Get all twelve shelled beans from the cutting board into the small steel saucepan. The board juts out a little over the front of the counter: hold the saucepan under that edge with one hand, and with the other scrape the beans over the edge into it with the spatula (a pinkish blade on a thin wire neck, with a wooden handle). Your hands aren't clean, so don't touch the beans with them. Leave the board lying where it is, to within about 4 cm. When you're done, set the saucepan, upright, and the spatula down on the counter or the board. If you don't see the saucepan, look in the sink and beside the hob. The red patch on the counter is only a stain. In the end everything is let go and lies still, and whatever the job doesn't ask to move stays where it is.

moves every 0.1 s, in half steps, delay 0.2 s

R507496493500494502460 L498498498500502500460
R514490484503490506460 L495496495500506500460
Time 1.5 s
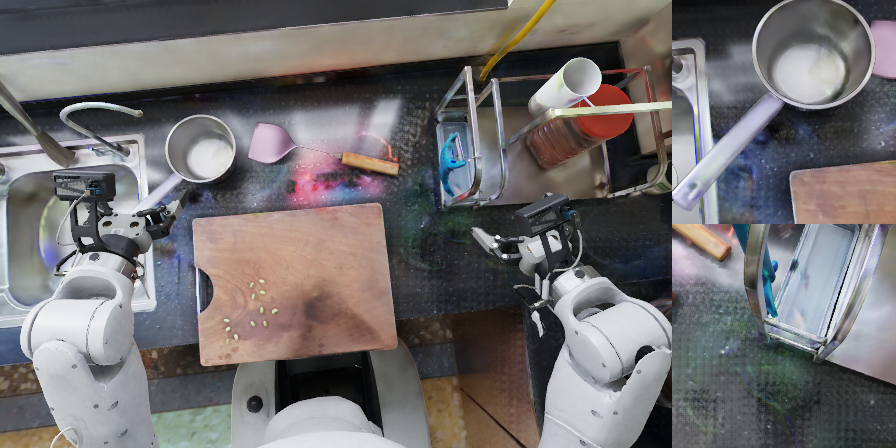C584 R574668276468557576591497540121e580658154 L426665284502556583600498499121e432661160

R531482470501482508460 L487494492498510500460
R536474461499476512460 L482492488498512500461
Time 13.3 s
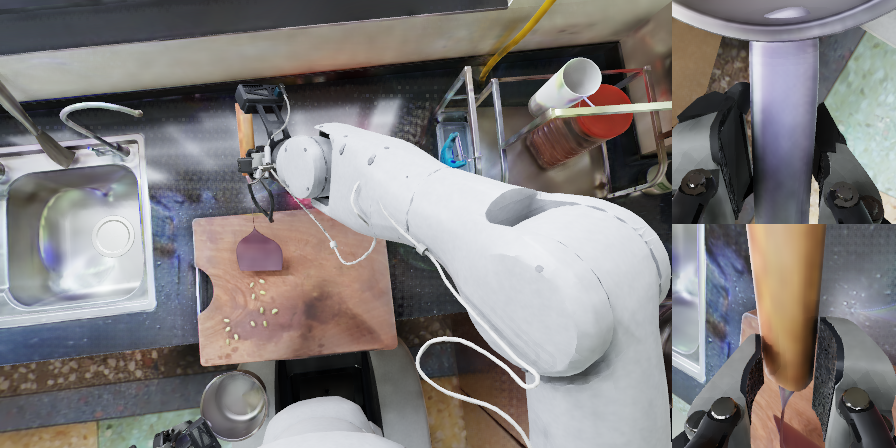C584 R463680297442579522581553525025e542573248 L427731164510596525551516416025e372607154

R498496502 L501500508
R498494502 L501500508
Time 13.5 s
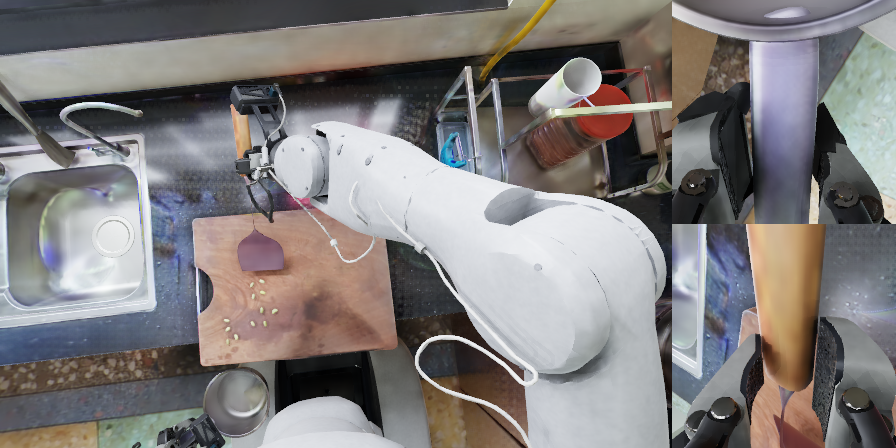C584 R463680297442579521581553527025e543573248 L428732165510596525552516416025e372608154

R498494502 L501500508
R498496502 L499500508
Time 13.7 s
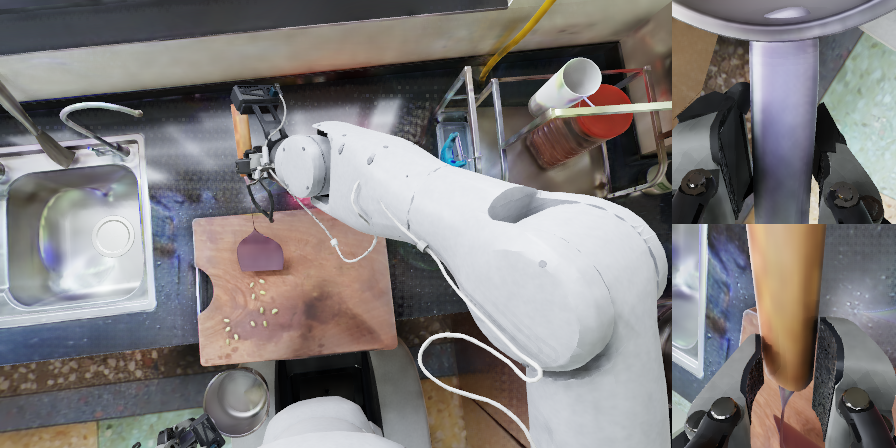C584 R463680297442578521581553527025e543574248 L428732165510596525552516416025e372608154

R498496502 L501500506
hold
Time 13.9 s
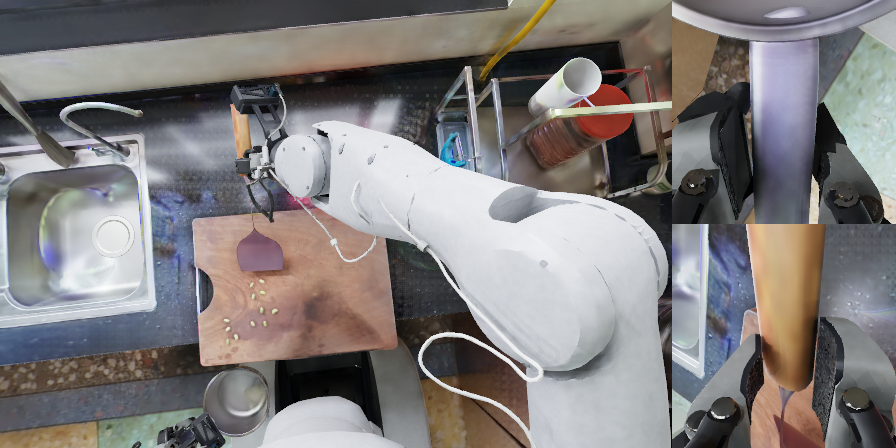C584 R463680297441578521580553527025e543574248 L428732165510596525552517416025e372608154

hold
hold
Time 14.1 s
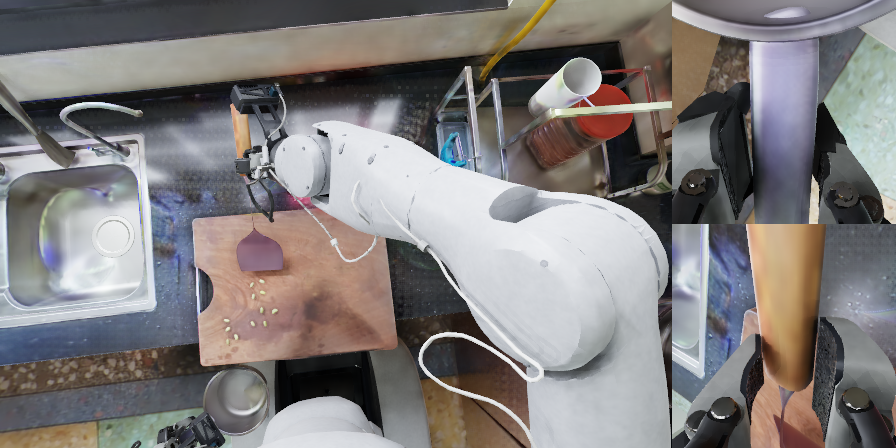C584 R463679297441578521580553527025e543574248 L428732166510596526552517416025e372608154

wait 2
R500512500500502500490 L505498509
R500524498502504502490 L510498519
R501532490 L524498533
R502536482 L531500541
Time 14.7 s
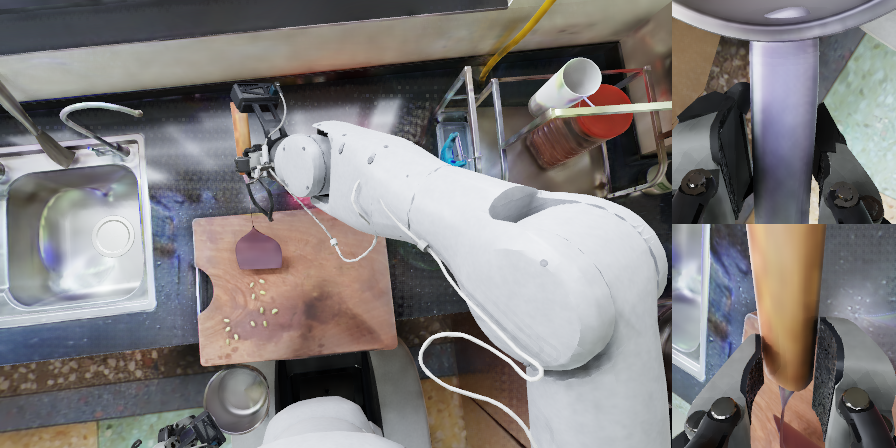C584 R463680298441577524580553526025e543575249 L429732167510596525552517416025e372609154

R502530464494500499490 L540498546
R501524445490500499490 L543498543
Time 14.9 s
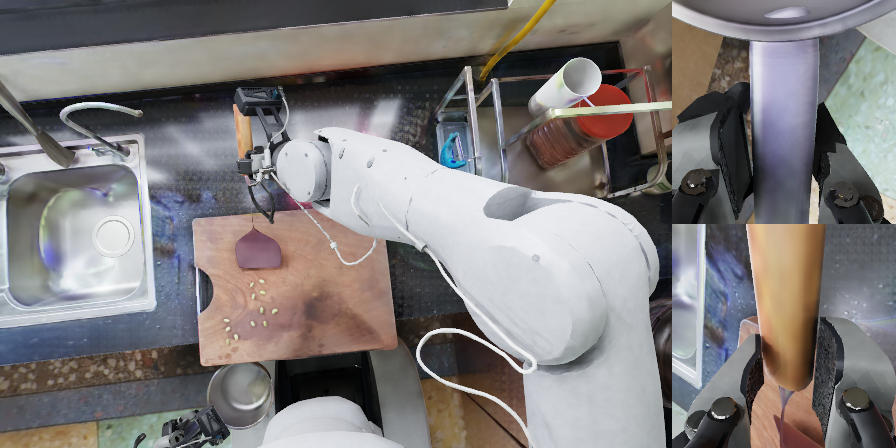C584 R463683297441577524580554526025e543576249 L432732171510596525552517416025e373611154

R502524431486498498490e517504506 L549498538
R504520433486500498490e521506506 L548498534502502498490
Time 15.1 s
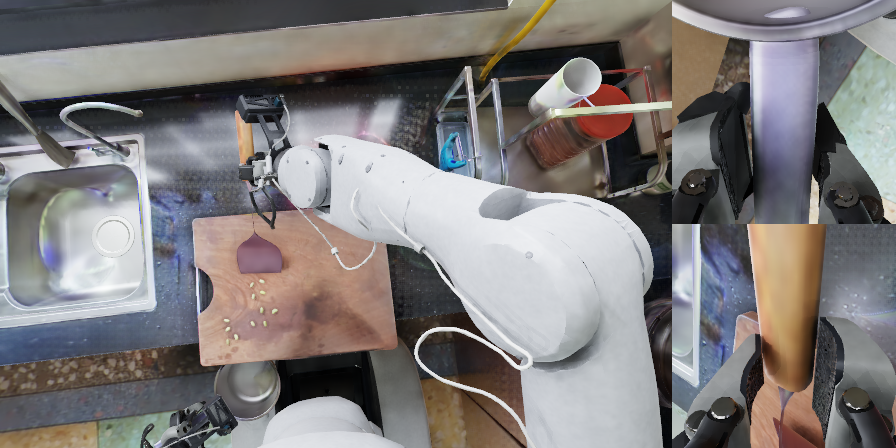C584 R463686292441578521580554524025e543576249 L435732175509596525552517416025e374614154

R504520431486500500490 L540498527
R503524427486500500490 L528498519
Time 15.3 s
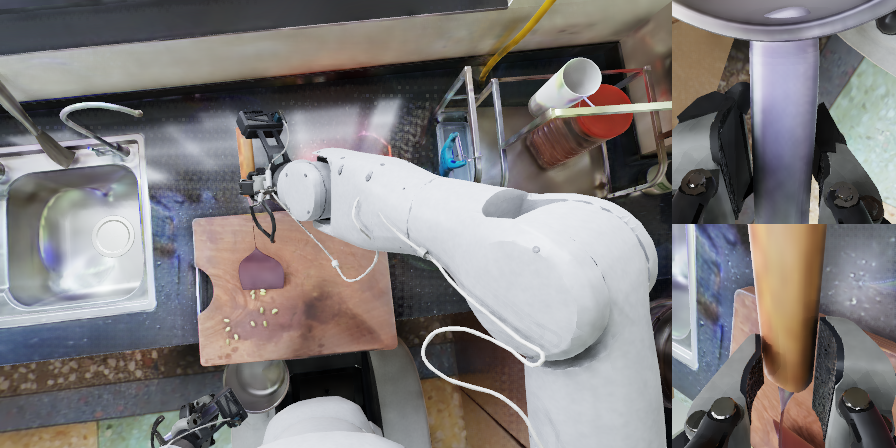C584 R463687286442579518581555522025e545577249 L440732178510596525551517416025e375618154

R504524429486500500490 L515498508
R506524429486500500490 L506498503
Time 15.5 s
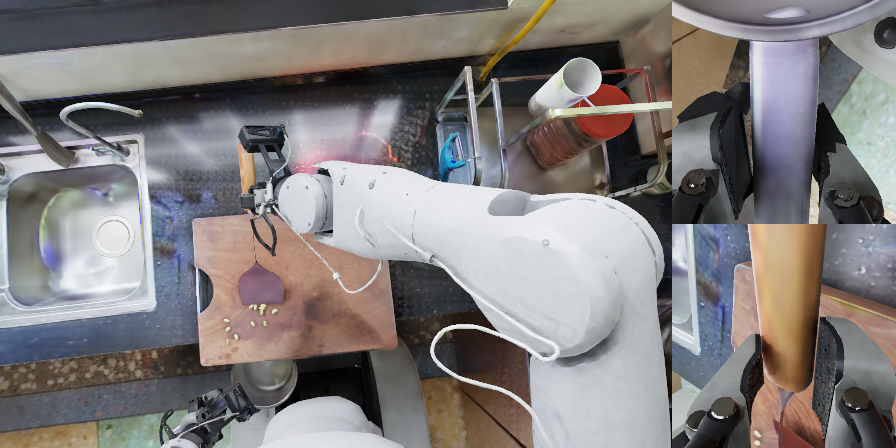C584 R463689279442580514581556520025e546577250 L443732180510596526551517416025e376620154

R506522431488500499490
R504522431488500499490
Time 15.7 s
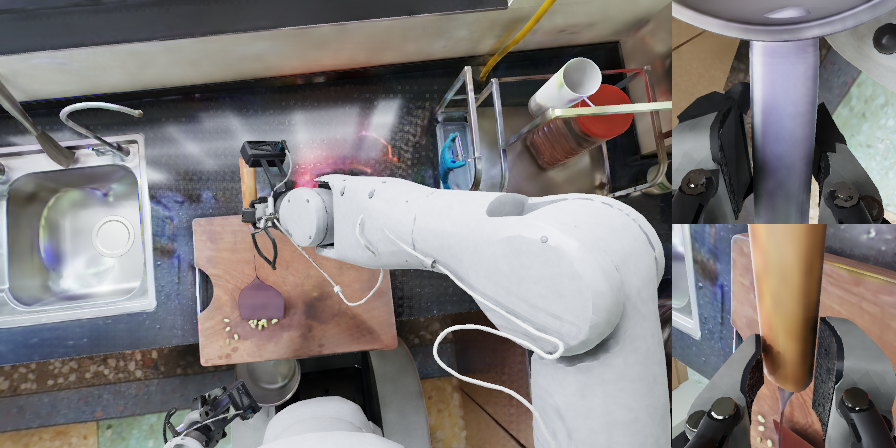C584 R464691273442580511581556517025e546577250 L444732180510596526551517416025e377620154

R502520433488498499490
R502518435488498499490
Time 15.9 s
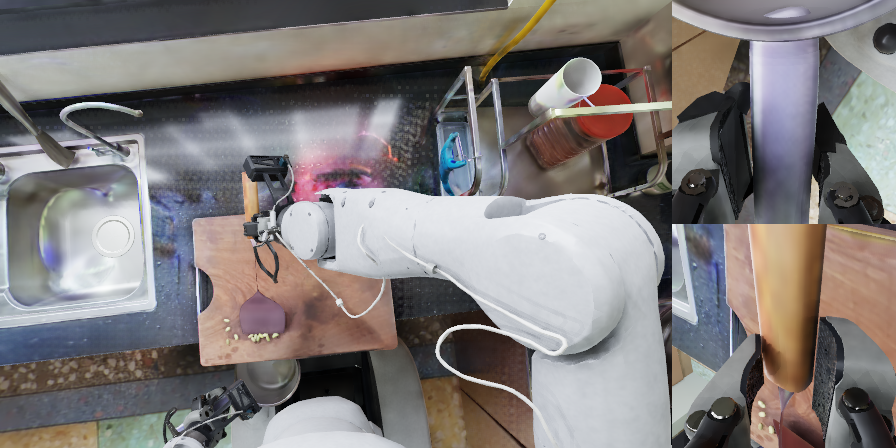C584 R464693267442581508581557515025e546578250 L444732180511596526551517416025e377620154

R501516443490500499490
R501516445490500499490
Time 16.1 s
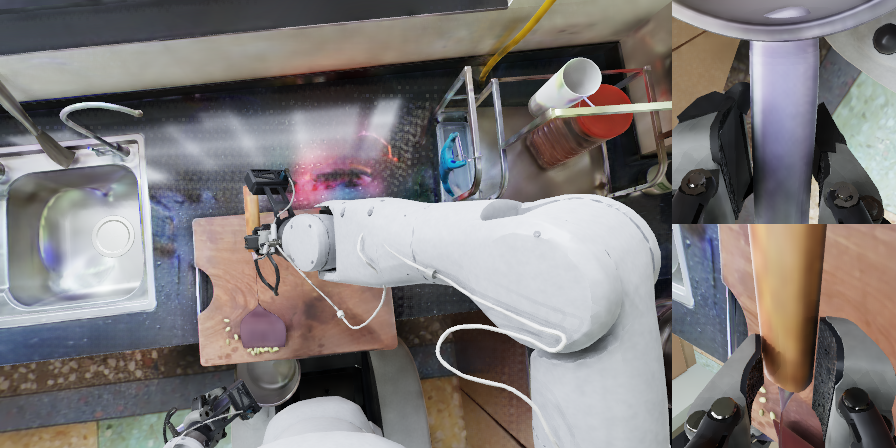C584 R465695261442581505581557513025e546578250 L444732180511596526551517416025e377620154

R499500474496500500490
R498484500502500502490
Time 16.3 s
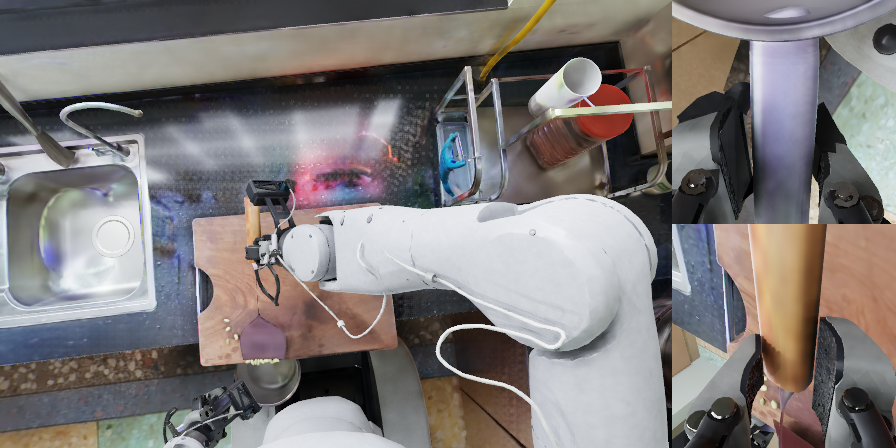C584 R465696256442582503581557511025e546579250 L444732180511596526551517416025e377620154

R490470533508502503490 L496500500
R484466550510500501490 L492500499
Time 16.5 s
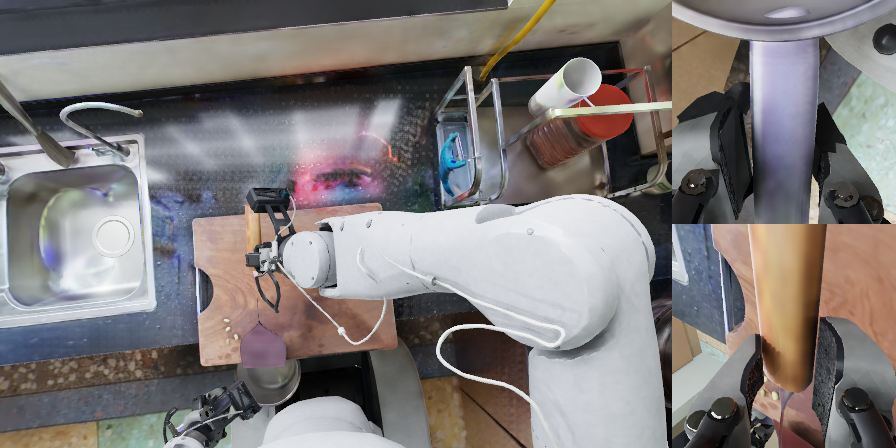C584 R465695256442581503581557511025e546578250 L444732180511596526551517416025e377620154

R468462568512500501490 L486500498
R455458574514500500490e490498497 L481500496
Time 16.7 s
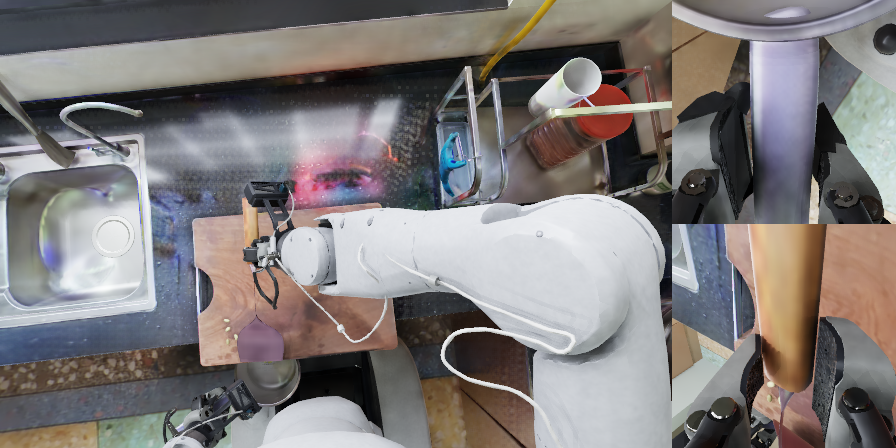C584 R463692261442581506581557513025e546576250 L443732181511596526551517416025e376620154

R449464565514500500490e486506498 L475502495
R448472555510500503490 L471502493
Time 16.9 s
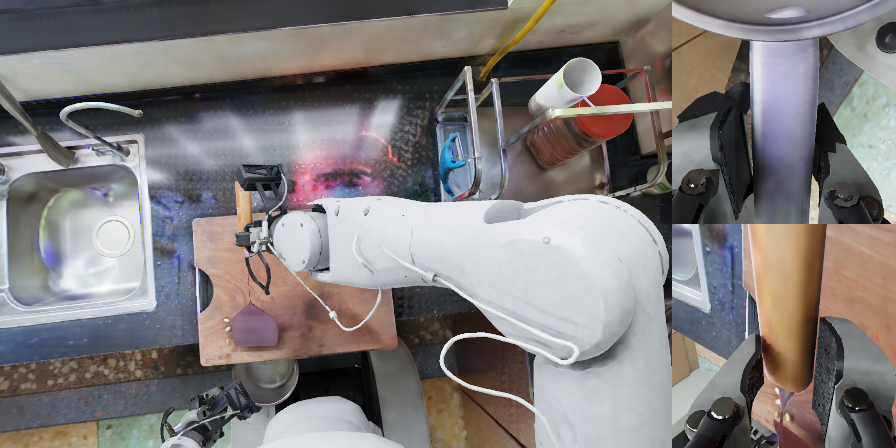C584 R459687269442581511581556516025e545575249 L442732181511596526551517416025e376618154

R458488539506498501490 L467502492
R465496530506498499490 L465502492
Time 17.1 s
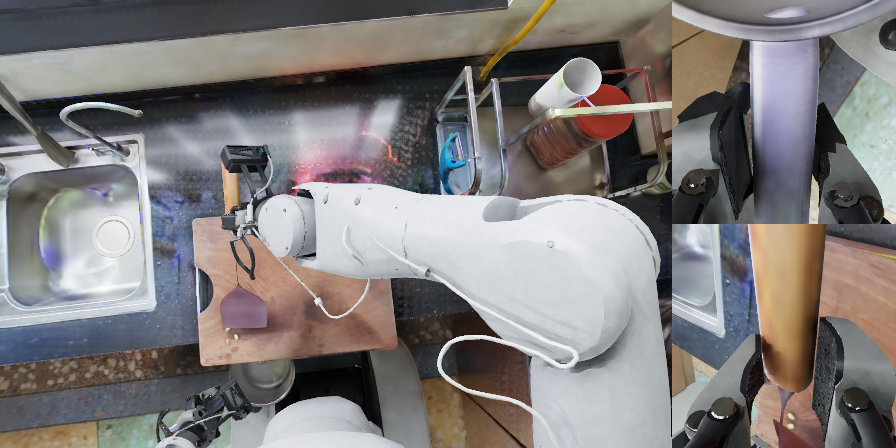C584 R454684275441579514581557518025e544576249 L439732181511596526551517416025e375617155

R476512517 L465502492
R483522506502500500490 L467502494
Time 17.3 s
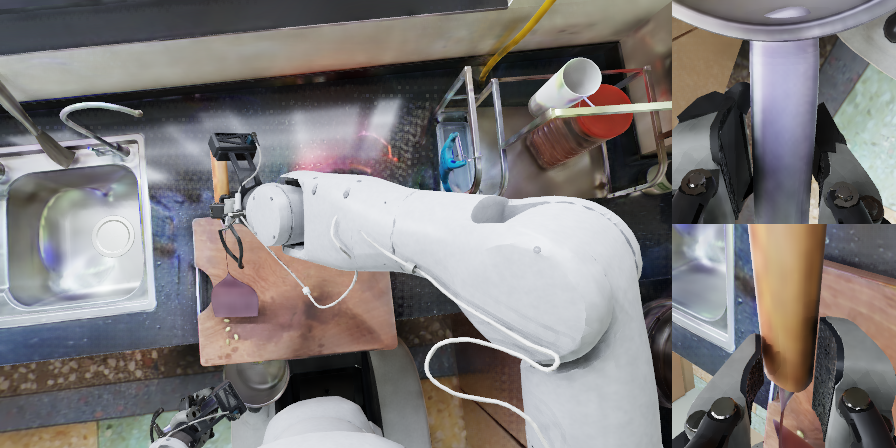C584 R451683279441579516580556520025e541577249 L436732180511596526551517416025e374614155

R493534495 L473502493
R497538488 L475500493
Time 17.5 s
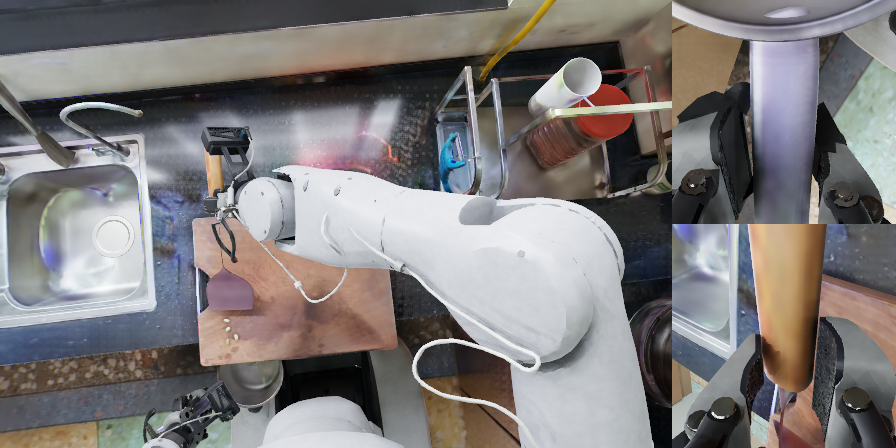C584 R449685281441579517580556520025e540579249 L433732180511596526551517416024e373612155

R500530470494498499490e503524506 L481500492
R500522454490498499490e509514505 L485502494
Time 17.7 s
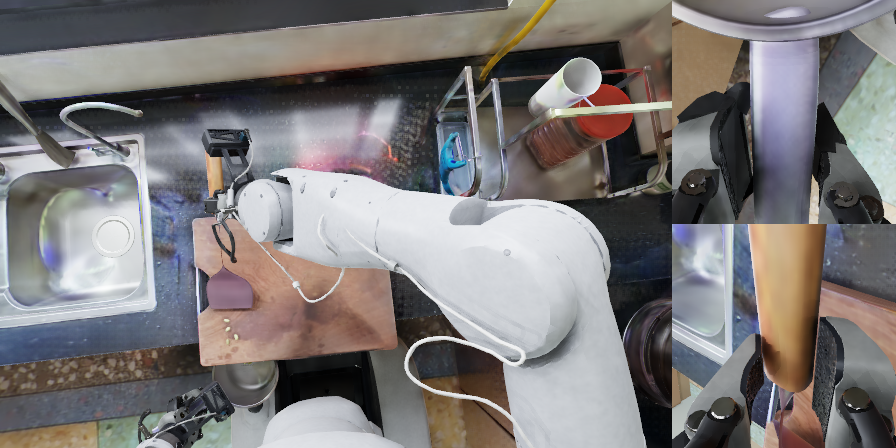C584 R449688280441579518581556520025e539582249 L431731180511596526551517416024e372611156

R503520441488500499490 L491502495
R504522435488500499490 L493502495
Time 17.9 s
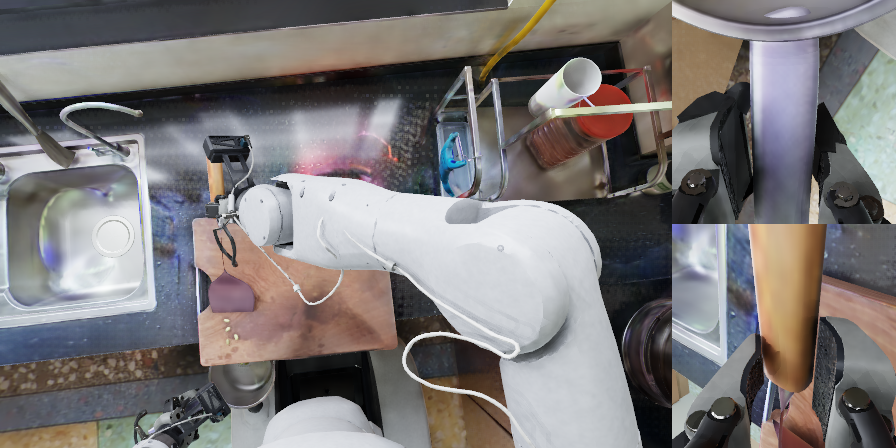C584 R449690276441579515580556519025e539583249 L430731180511596526551517416024e372610156

R504522433488500499490 L498502496
R504522435488500499490 L498502496
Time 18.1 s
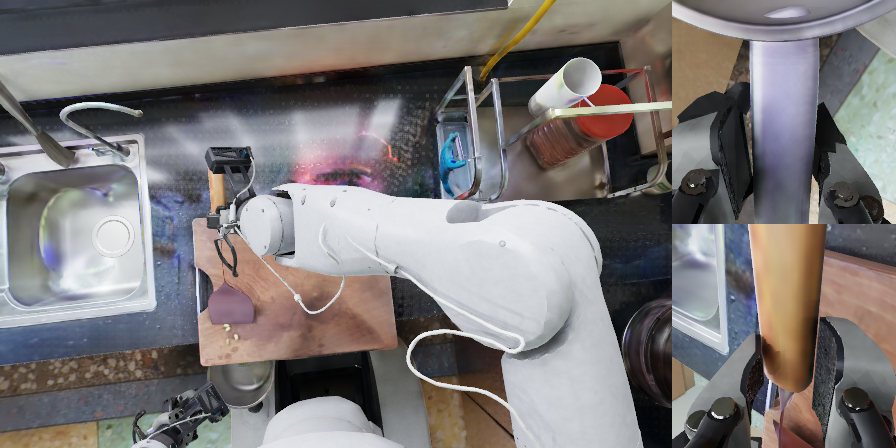C584 R449692271441580512581557517025e540584250 L430731180511596526551517416024e372610156

R503520437488498499490 L498502496
R503520439490498499490 L498502496
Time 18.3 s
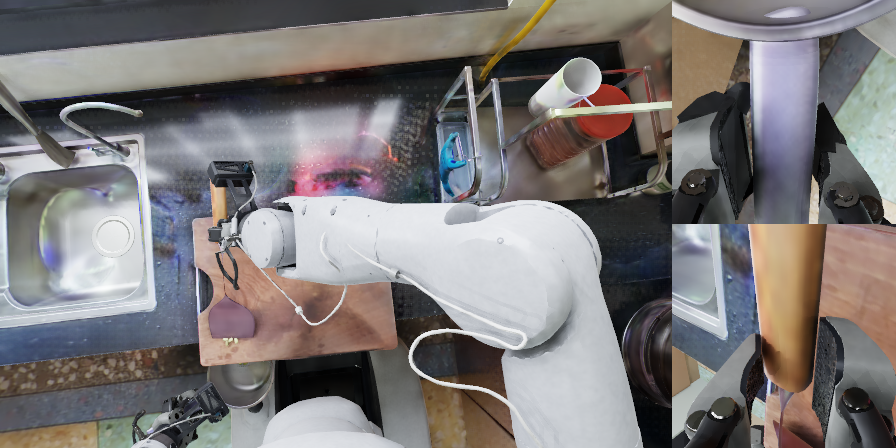C584 R449693265441580509581557514025e540584250 L430732180511596526551517416024e372610156

R501518445490500499490 L498500496
R502516447490500499490
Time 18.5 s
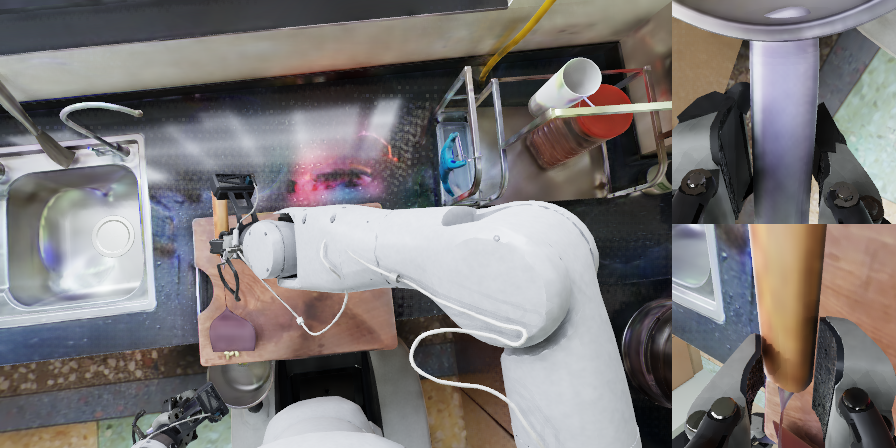C584 R450695259441581507581558513025e540585250 L429732179511596526551517416024e372609156

R507502477
R510488501500500500490
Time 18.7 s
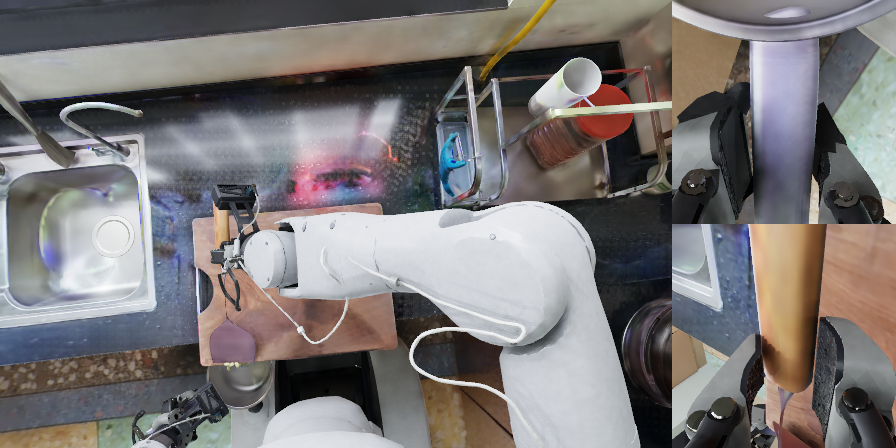C584 R450696255441581505581558511025e540586250 L429732179511596526551517416024e372609156

R527484525502506500490
R542488529500508500490
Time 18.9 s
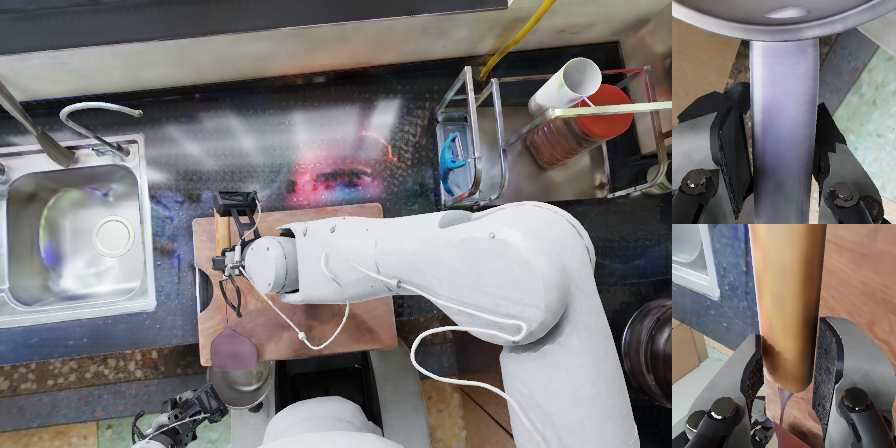C584 R451696255442581504581558511025e541585250 L429732179511596526551517416024e372609156

R566496532496512500490
R584502532494514499490e553478506
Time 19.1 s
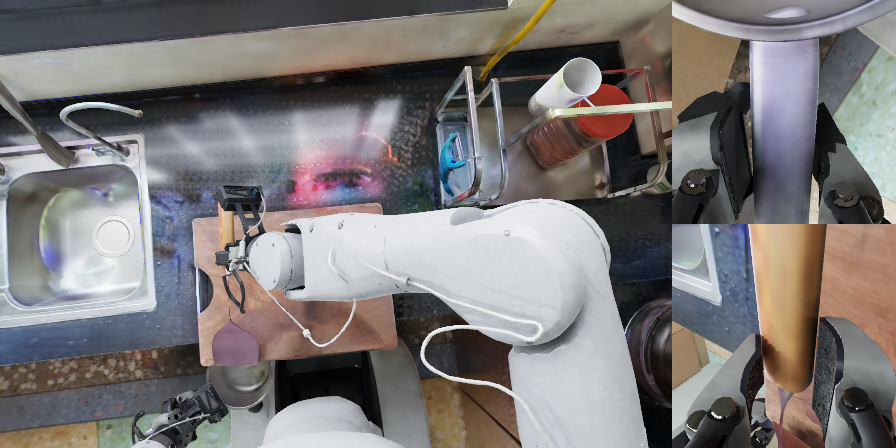C584 R455694258442581506581558509025e544583251 L429732179511596526551517416024e372609156

R602510530490518499490e565482506
R612512527490518499490
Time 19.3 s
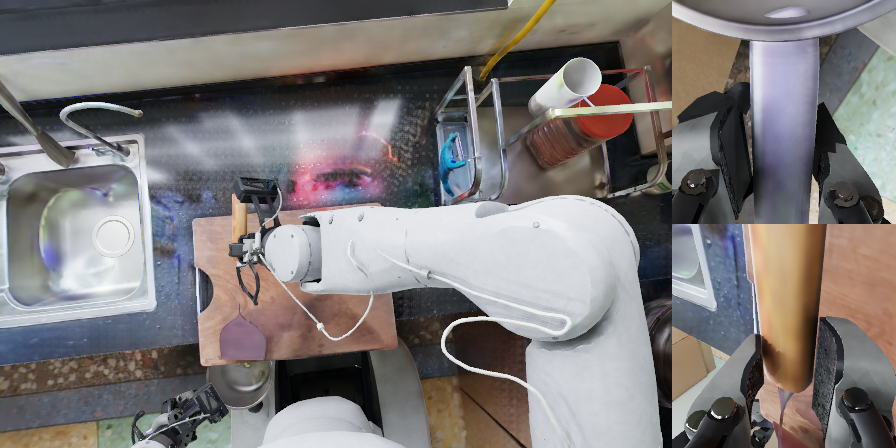C584 R463694261442581507581558503025e550581251 L429732179511596526551517416024e372609156

R619516522488520499490
R617514518488520499490
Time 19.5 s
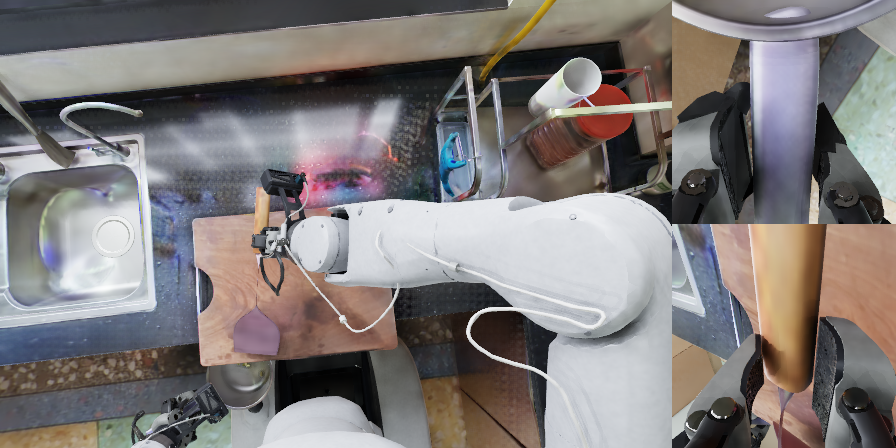C584 R474695264442581508581558496025e557580252 L429732179511596526551517416024e372609156

R612516513488520499490
R604516508488518501490e585506490
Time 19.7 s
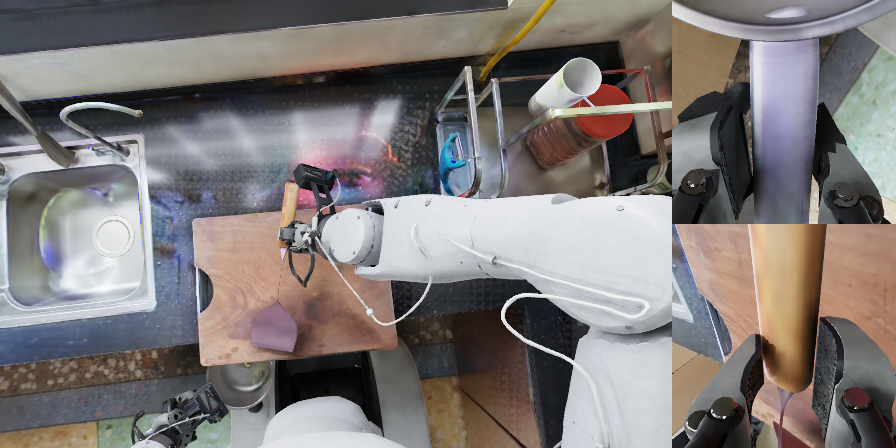C584 R485697266443582509581558488025e565579252 L429732179511596526551517416024e372609156

R585514502490514501490e573510489
R570514500490514501490
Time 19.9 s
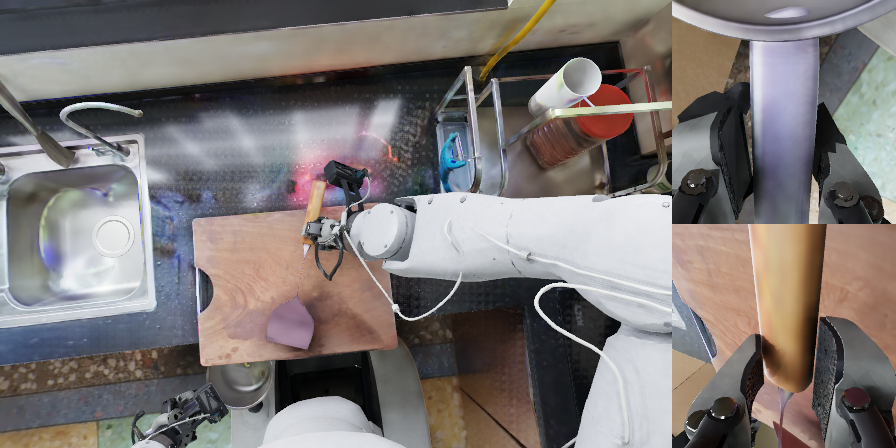C584 R496698267443582510580558482025e573579251 L429732179511596526551517416024e372609156

R550510496492508501490
R538506497494506503490
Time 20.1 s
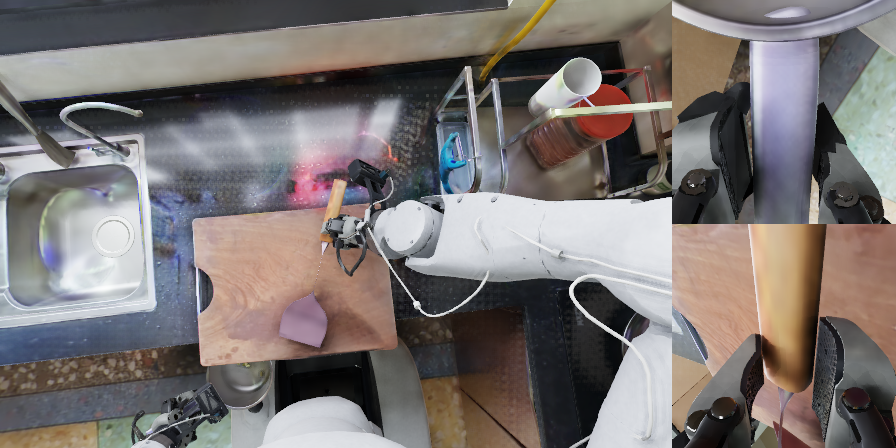C584 R503699268443582510578557476025e578580250 L429732179511596526551517416024e372609156

R518502496
R507504495
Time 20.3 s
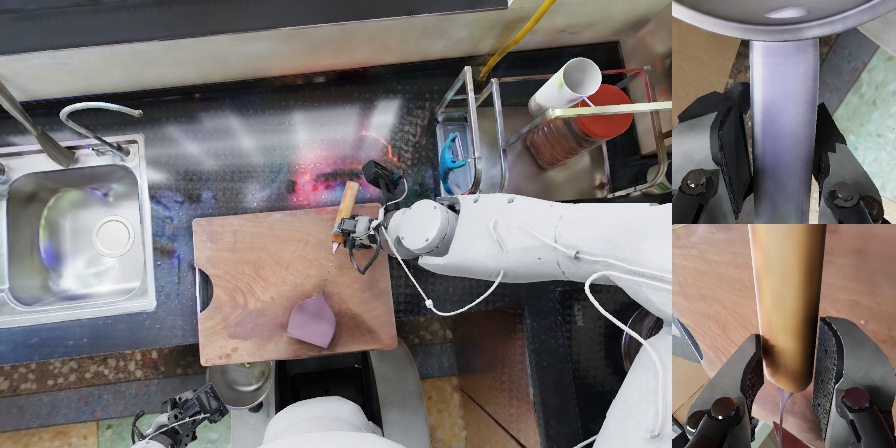C584 R507700268443581510577557473025e581580249 L429732179511596526551517416024e372609156

R499502494
R499502494
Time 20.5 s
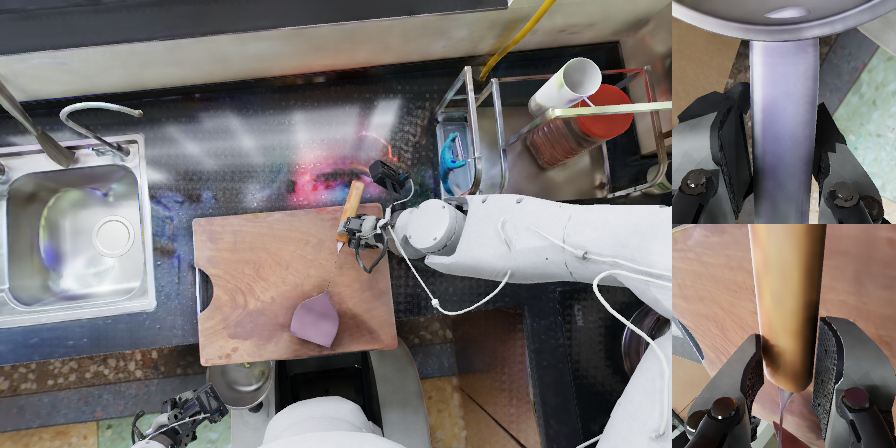C584 R508700268443581510577557472025e582580249 L429732179511596526551517416024e372609156

R499502494
R499502494
R500502496
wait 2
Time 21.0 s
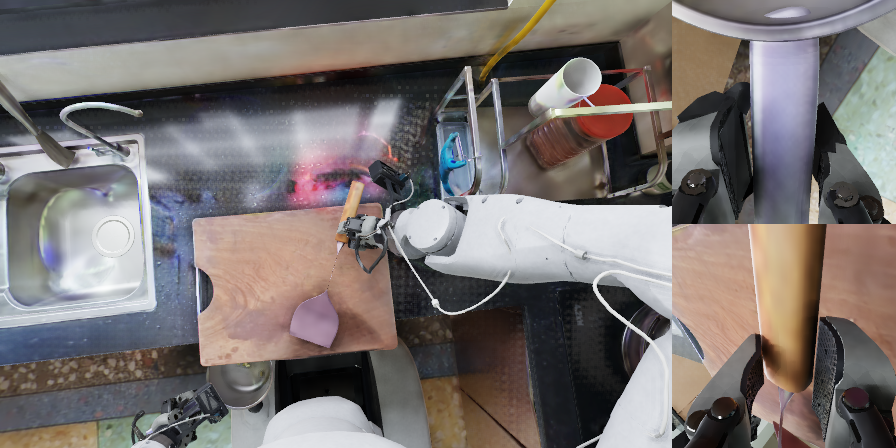C584 R507700268443581510577558472025e582580249 L429732179511596526551517416024e372609156

hold
hold
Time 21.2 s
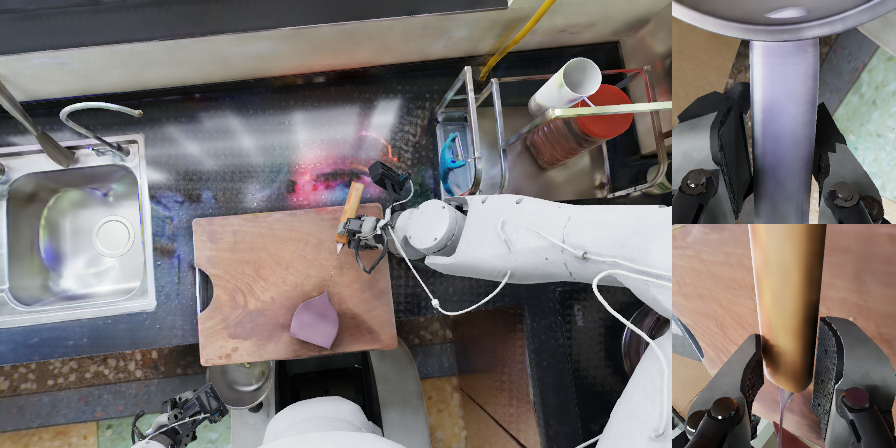C584 R508700268443581509577557472025e582580249 L429732179511596526551517416024e372609156

R500504500 L500502486
R500506500 L501502474
R500510500498500500490 L497508458498506502490
R500512502 L492514453498510502490
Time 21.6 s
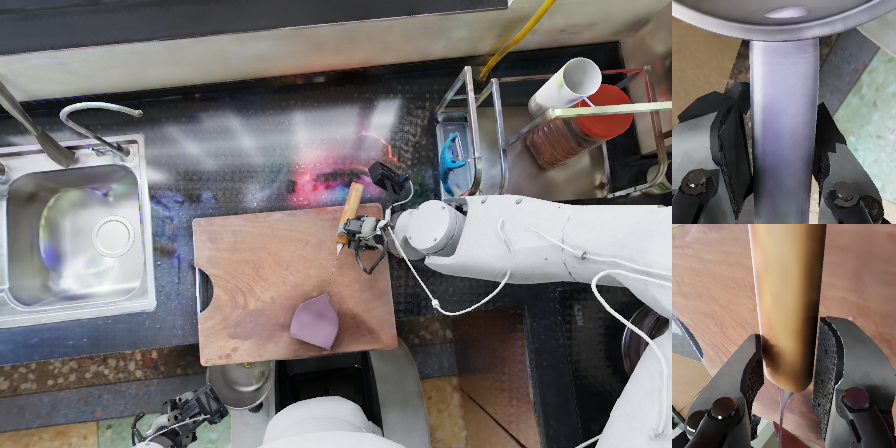C584 R508701267443581509577557472025e582581249 L429732177511596526551517416024e372609155

R498512502498500500490 L485516459498514500490
R498512502 L479516472498518500490
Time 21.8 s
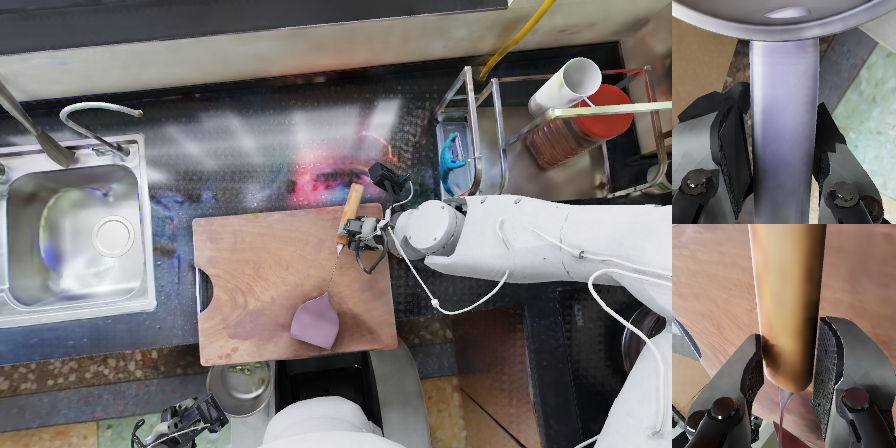C584 R508702267442581509577557472025e582582249 L429733173511596526548518414024e372609155

R498512502496500500490 L473504489500522500490
R498512502 L471492497502524498490
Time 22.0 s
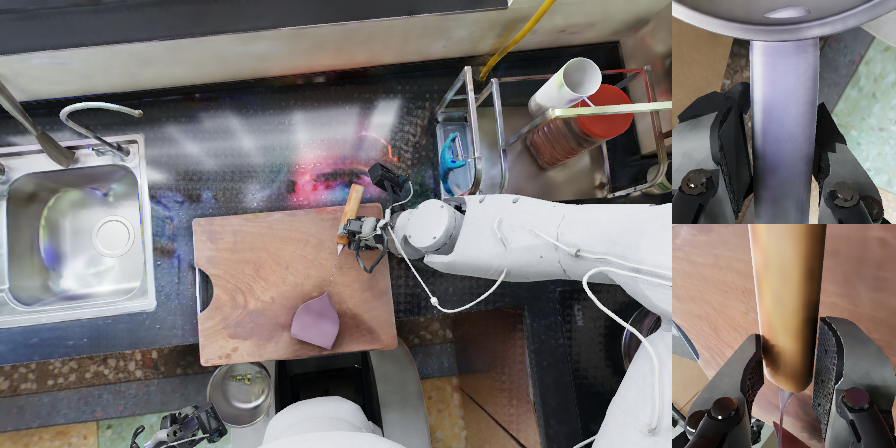C584 R508703267442581508577557471025e582583249 L427734170513596524543517411024e372608155

R498512504 L473472509503522494490
R498512500498500500490 L475456513503522492490
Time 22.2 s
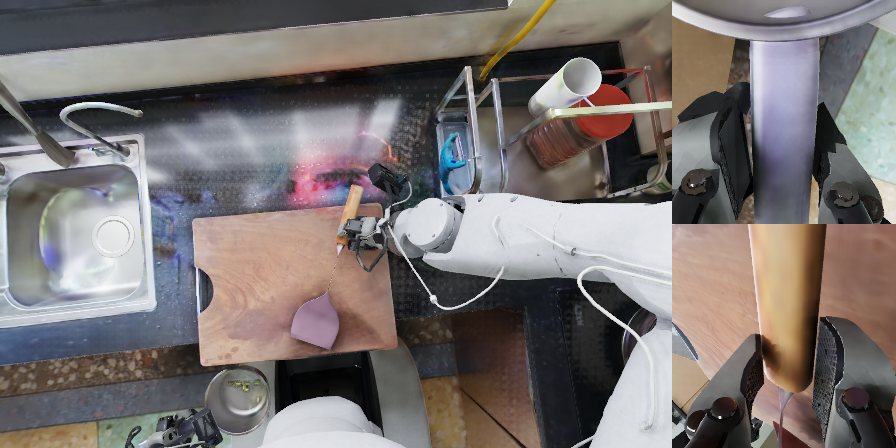C584 R508704267442581507577557470025e581584250 L425733169517596524535517408024e371605156

R498512500 L481430522507524487490
R498512502498500502490e483504506 L483410530506524483490
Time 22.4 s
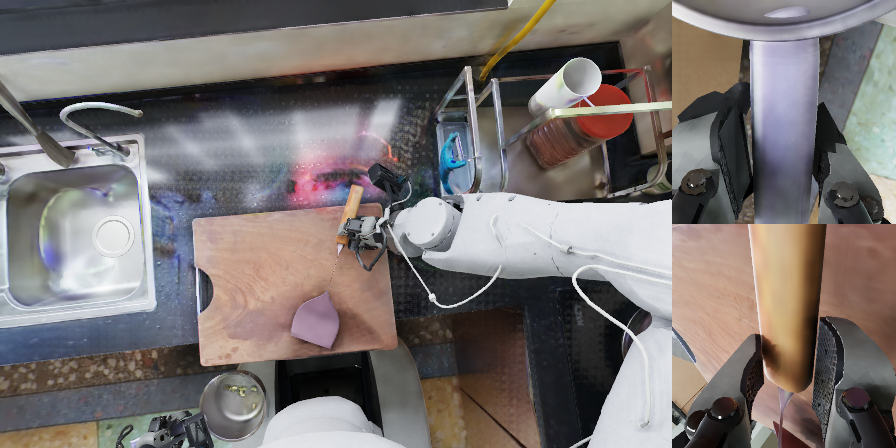C584 R508706267442581506577557470025e581585250 L423729170522595523528516405024e370599158

R498512502e481504506 L486402538506522483490
R502514502 L489402546506520483490
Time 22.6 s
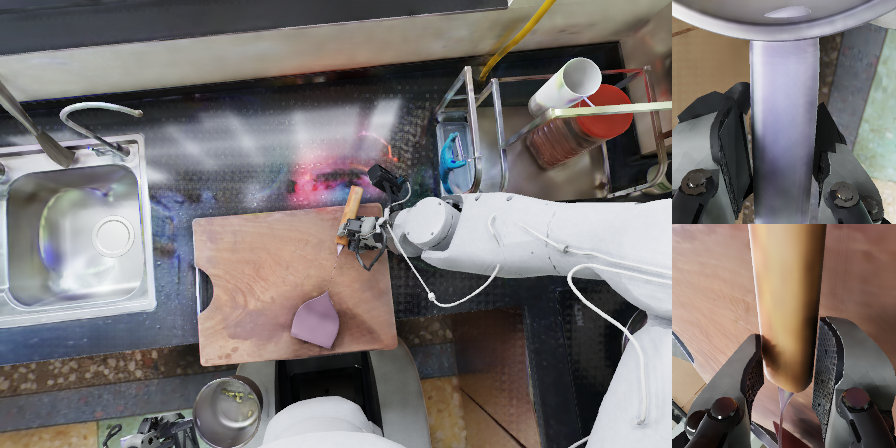C584 R507707267441581506576558469025e580586250 L422720172531593522521516404024e369589160

R500512502498500500490 L494422549505516487490
R500510502 L492440553503512492490
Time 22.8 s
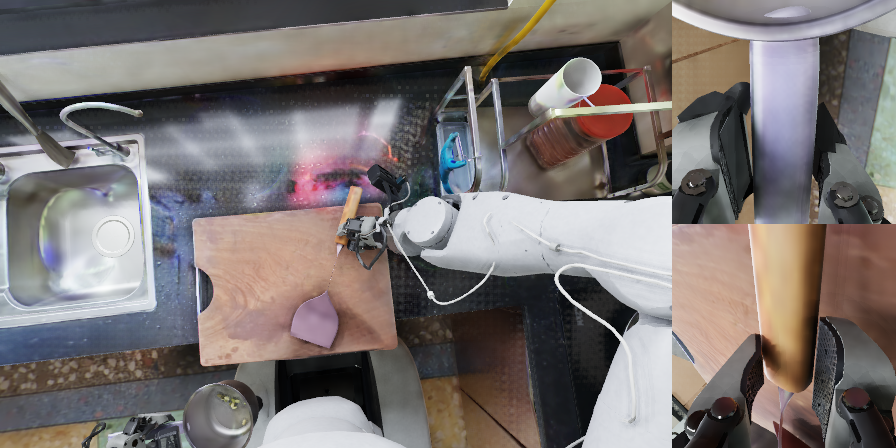C584 R508708267441581505576557470025e579586251 L422709176539590521515517403024e370578163

R498508502 L497456563501508494490
R498508502 L499466575
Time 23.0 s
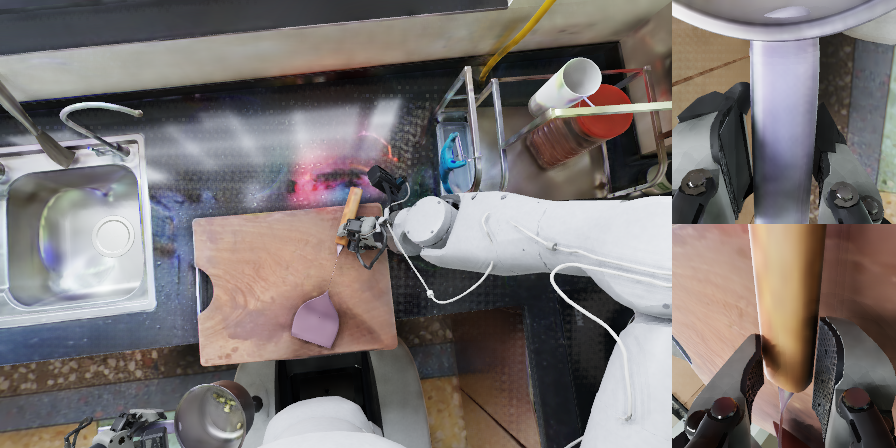C584 R508709267441581505576557469025e578587251 L421703181543588520511516402024e371571165

R498504502e482498504 L504476596503504506490
Re480492504 L506480614501502512490
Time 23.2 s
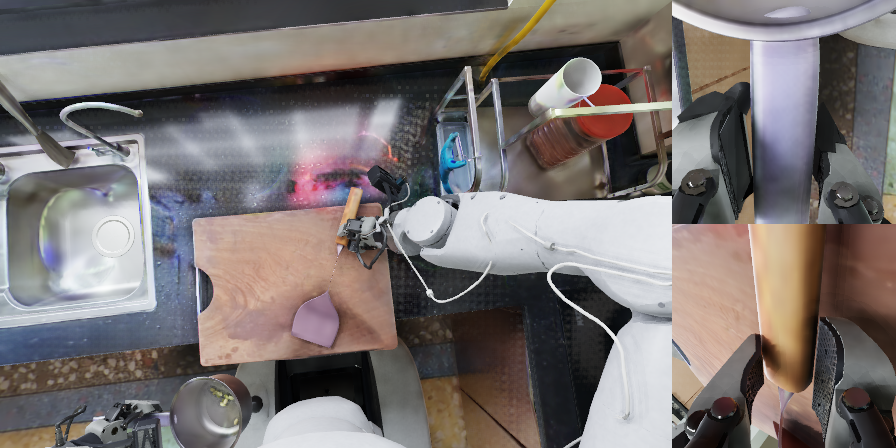C584 R508710267441581504576557469025e578588251 L421700187544588518510515402024e372568165

L512482630502500514490
L516482633502500516490
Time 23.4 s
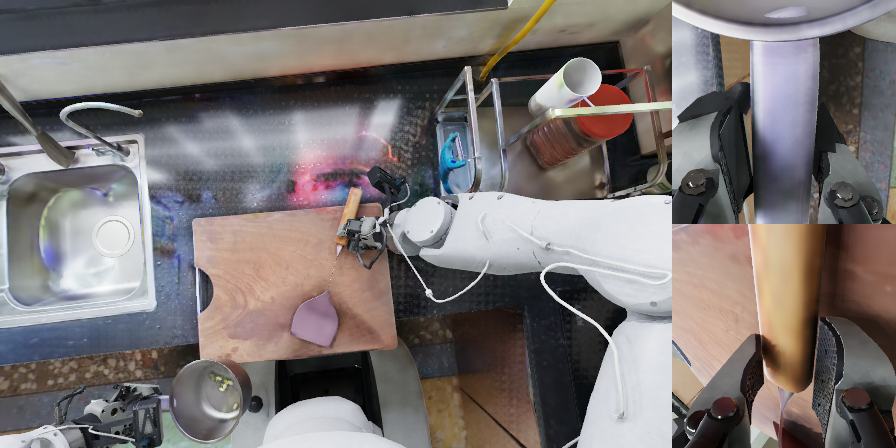C584 R508710267441581504576557469025e576587251 L421698197540590516509514401024e372569164

L517488623502498518490
R498498504 L518492613502498516490
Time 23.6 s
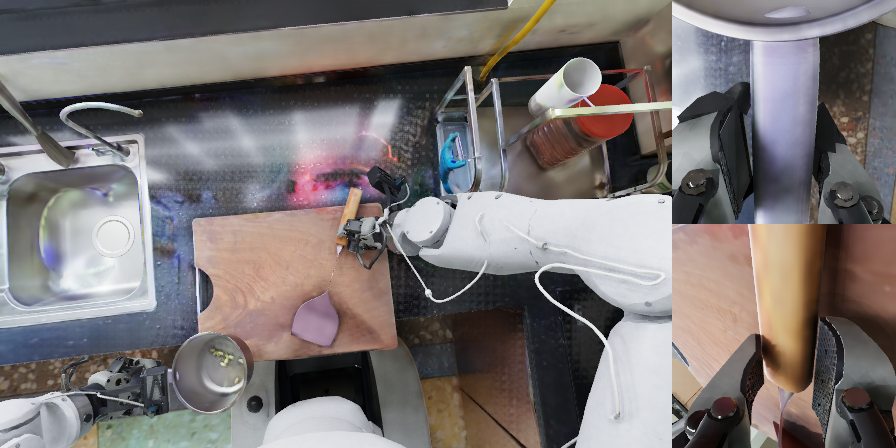C584 R508710267441581504576557469025e576587252 L422697209534593515508513401024e370575163

L517500589501498512490
L513504575503498508490
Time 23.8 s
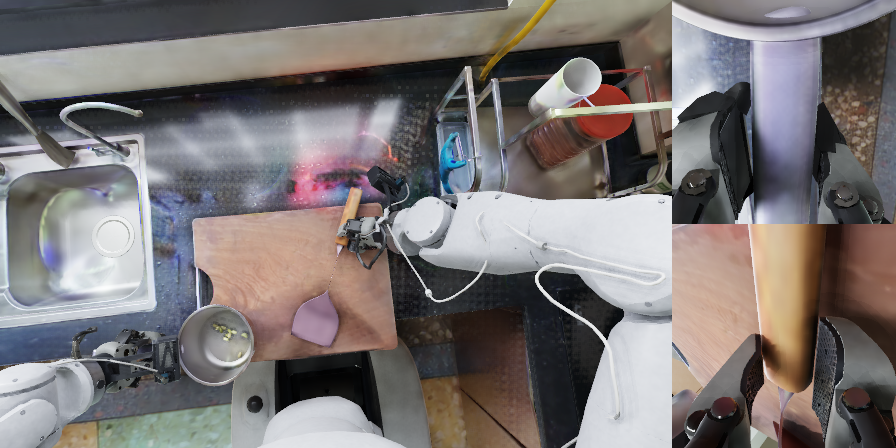C584 R508710267441581504576557469025e576587252 L423697219527595513507512401024e369585163

Re484492502 L510512549502498504490
Re482492502 L507516537502498504490
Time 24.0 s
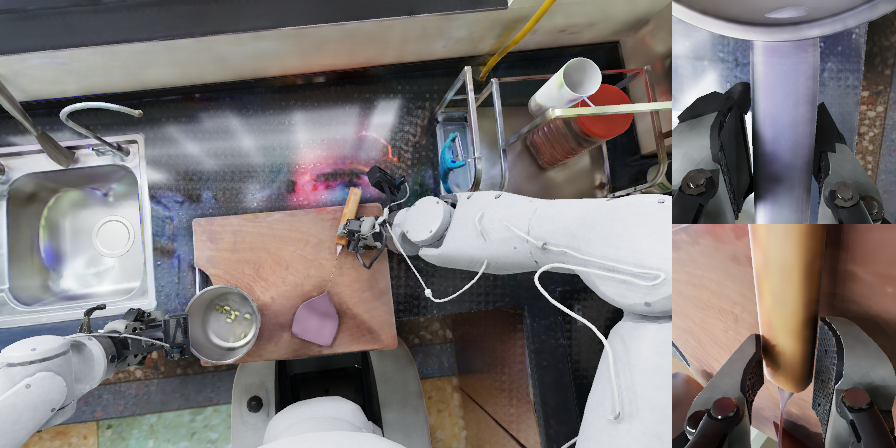C584 R507710267441581505576557469025e575587252 L424698226523596514507512401024e369594164

L502518520
L502514514
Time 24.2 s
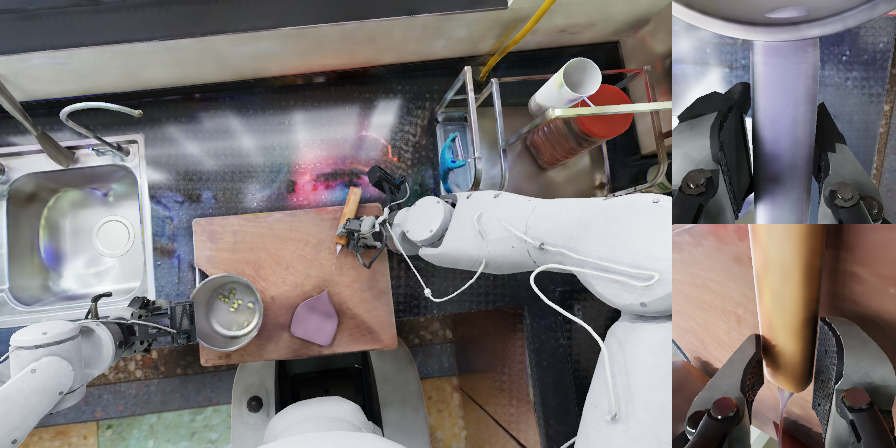C584 R507710267441581505576557469025e574586252 L425700229522597514507513401024e369601164

L499508506
L498502504
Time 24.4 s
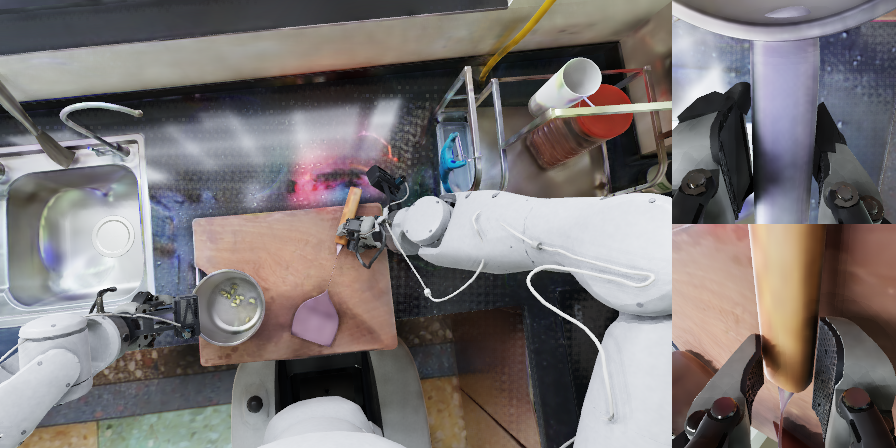C584 R507710267441581505576557469025e574586252 L425701230522597515508513401024e370603165

hold
hold
